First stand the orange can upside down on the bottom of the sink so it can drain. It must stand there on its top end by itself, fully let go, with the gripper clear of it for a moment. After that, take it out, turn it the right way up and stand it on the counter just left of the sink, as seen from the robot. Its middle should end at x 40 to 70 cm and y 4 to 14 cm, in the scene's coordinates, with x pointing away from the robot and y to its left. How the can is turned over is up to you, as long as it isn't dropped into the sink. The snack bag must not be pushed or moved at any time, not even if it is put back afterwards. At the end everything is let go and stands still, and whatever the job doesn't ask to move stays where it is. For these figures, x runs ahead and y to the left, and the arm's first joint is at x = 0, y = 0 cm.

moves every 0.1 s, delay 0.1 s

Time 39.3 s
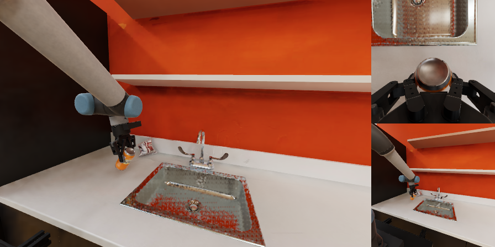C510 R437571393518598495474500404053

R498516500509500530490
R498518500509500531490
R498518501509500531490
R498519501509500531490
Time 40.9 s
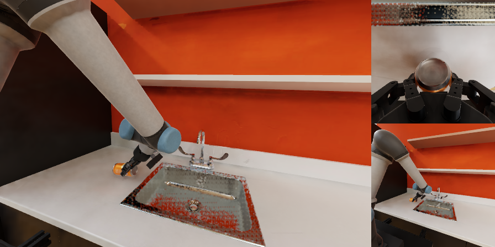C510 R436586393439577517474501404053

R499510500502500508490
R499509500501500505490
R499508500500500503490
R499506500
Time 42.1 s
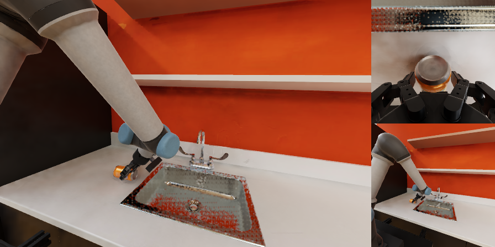C510 R435591394444581515473500404068

R498500500492500469500
R498499500492500469500
R498499500492500469500
R498499500492500469500
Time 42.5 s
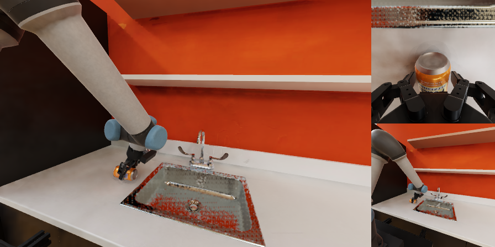C510 R435591394466594509474500404068

R498498501492500468500
R498498501492500468500
R498497502492500468500
R498497502492500468500
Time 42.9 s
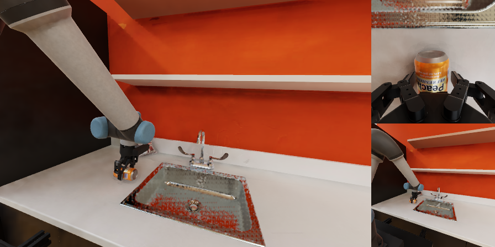C510 R435592393491600502474500403068

R498497502492500469500
R498498502492500469500
R498498501492500469500
R498498501492500469500
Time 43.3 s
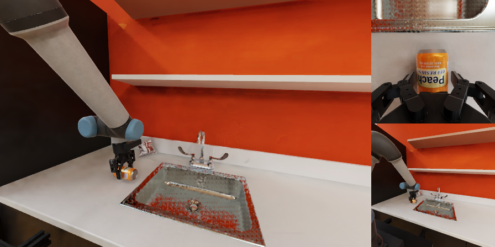C510 R434591394517598495474500404068

R498498501492500468500
R497498501492500468500
R497498501494500476500
R498498501496500483500
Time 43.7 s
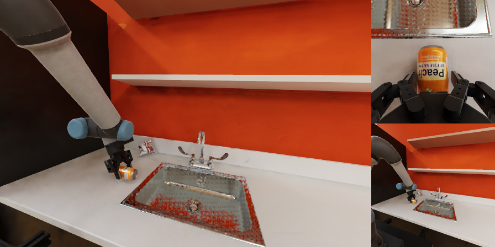C510 R434591394542590489473500404068

R498499501498500491500
R499500500499500495500
hold
hold
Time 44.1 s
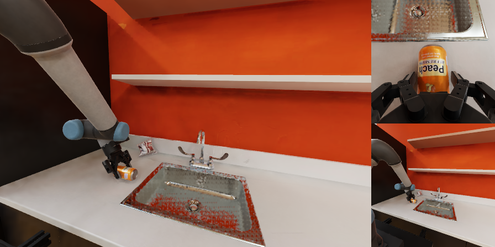C510 R434591394551585487473501404068

hold
hold
hold
hold
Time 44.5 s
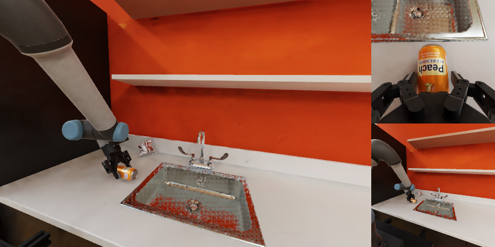C510 R434591394552584486473501404068

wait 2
R500499500500500501460
R500499500500500501460
R500499500500500500460
hold
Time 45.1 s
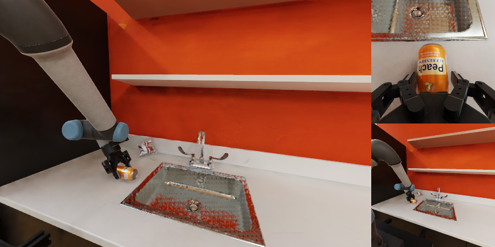C510 R433591394552585486474501404063

R501498501500500500460
R501498500500500500460
R501494501500500500460
R500490501500500500460
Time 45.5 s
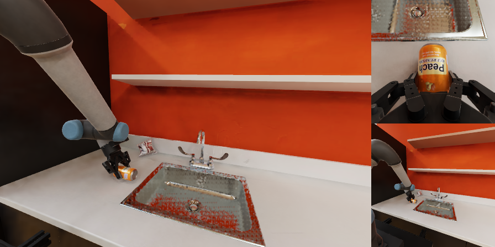C510 R434591394552585486474500404053

R500487501502500508490
R499485501505500516490
R498484501507500523490
R498484500508500528490
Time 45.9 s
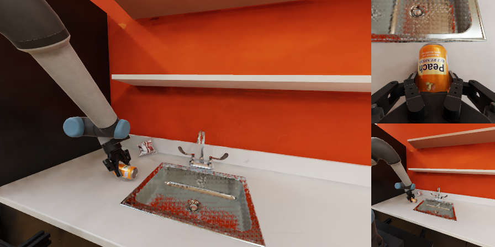C510 R434588394547587487473500404053

R498485500509500530490
R498486500509500532490
R498487501510500532490
R498488501510500532490
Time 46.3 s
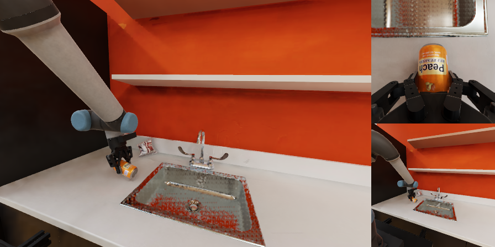C510 R433585394524597493473500404053

R498489500510500532490
R498489500510500533490
R498490499510500533490
R498491499510500533490
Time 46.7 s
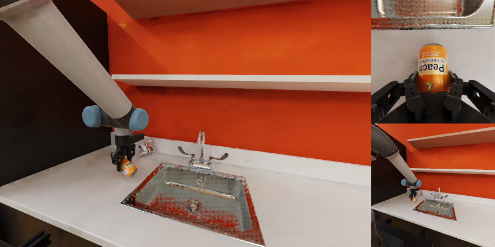C510 R433582394497600501473500404053

R498493499510500533490
R498494500510500533490
R498495500509500533490
R499496500509500533490
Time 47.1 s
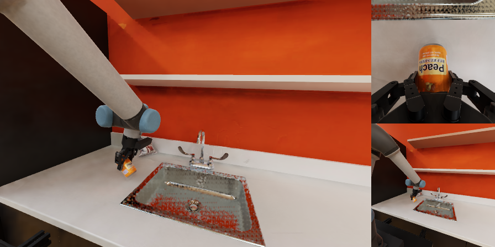C510 R433580394470595509473500404053

R499498499509500533490
R499500499509500533490
R500501500509500533490
R500502501509500531490
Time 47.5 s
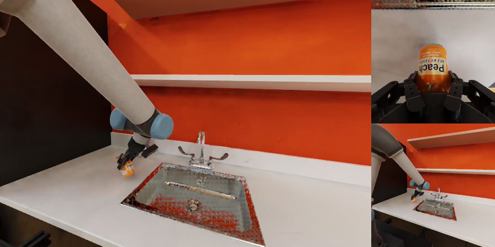C510 R432579394445582515474500404053

R501502501507501525490
R501502501506501522490
R501503501505501519490
R500504500505501518490
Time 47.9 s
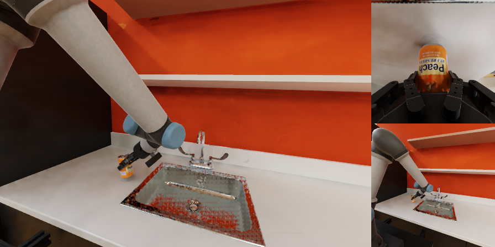C510 R432579394428567520474500404053

R500504500505500517490
R500504500504500512490
R500505500502500508490
R500505501501500505490
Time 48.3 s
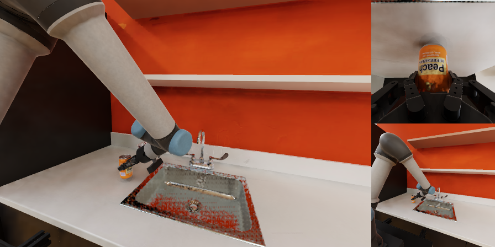C510 R432579394420556522474500404053

R500505501
R500506500
R500506500
R500505500
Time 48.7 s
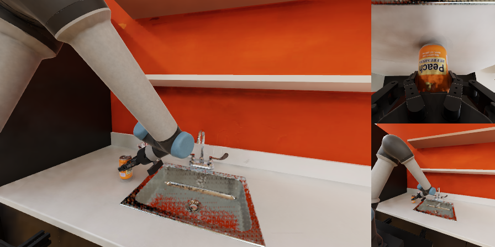C510 R432580394419554522474500404053

R500504500
R500504500
R500503500
R500503500
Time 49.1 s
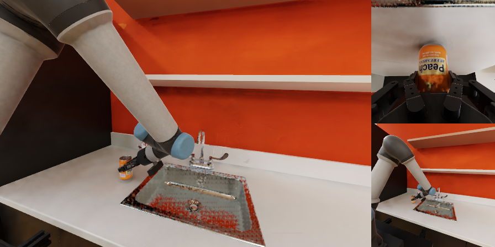C510 R433581394418553522474500404053

hold
hold
hold
hold
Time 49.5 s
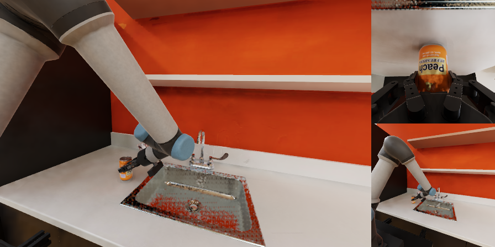C510 R433582394418553522473500404053

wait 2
R499499500500500500532
R499499500500500500532
R500499500500500500532
R500499500500500500532
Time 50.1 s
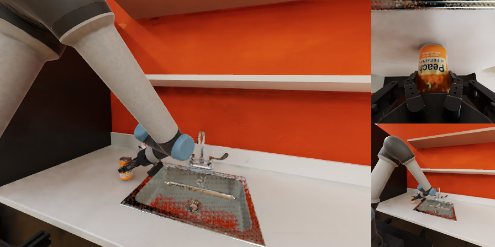C510 R433582394418553522473500404053

R504495499500500500532
R509491498500500500517
R513488497
R517485496
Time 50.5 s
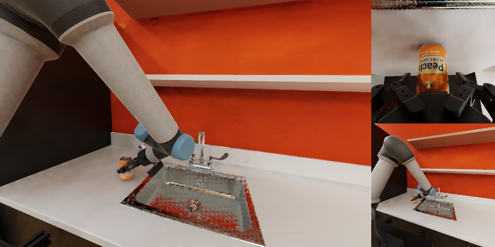C510 R433581394418553522473500404085

R519484495
R520483495
R520483495
R517485496
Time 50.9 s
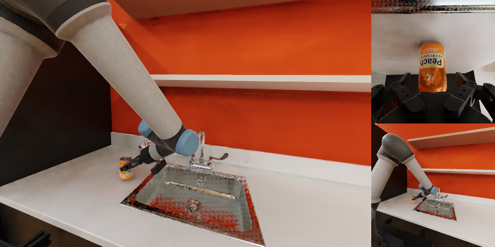C510 R437578393418553522473499404085

R517485496
R517485496
R518484496
R519484496
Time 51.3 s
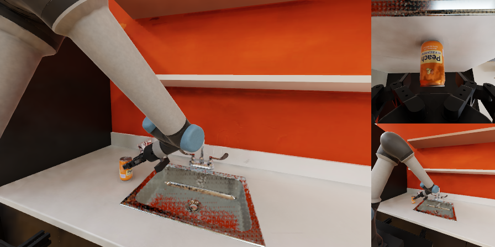C510 R441574392418553522473499404085

R520483496
R521483496
R521483495
R518485496
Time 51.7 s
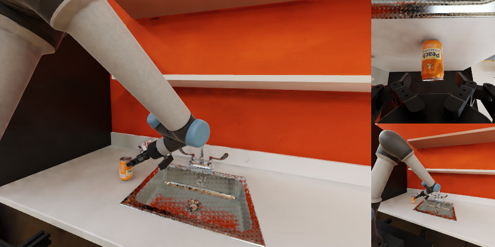C510 R445571391418553522473499404085

R513489497
R509492498
R505495499
R503497500
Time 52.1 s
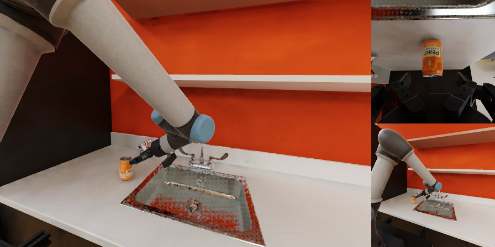C510 R448568390418553522473499404085

R503498500
R502498500
R502498500
hold
hold
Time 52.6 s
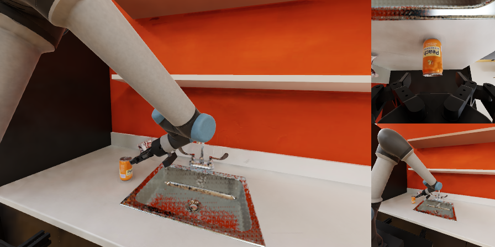C510 R449567390418553522473500404085

hold
hold
hold
hold
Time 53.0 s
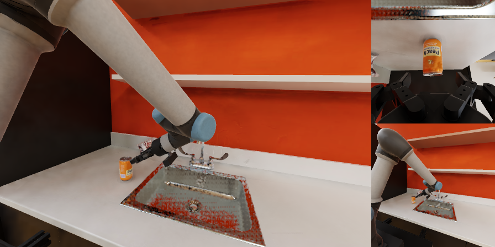C510 R449567390418553522473500404085

hold
hold
hold
hold
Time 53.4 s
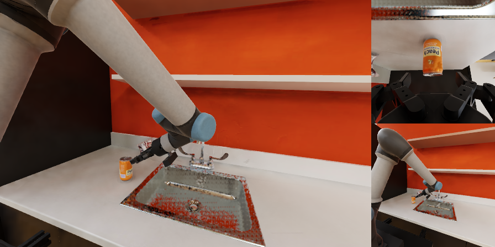C510 R449567390418553522473500404085

hold
hold
hold
hold
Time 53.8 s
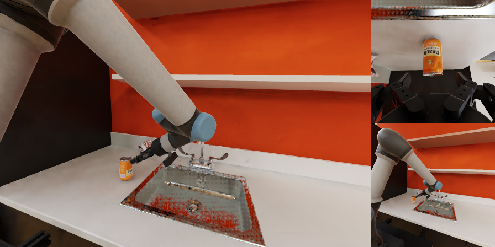C510 R449567390418553522473500404085

done
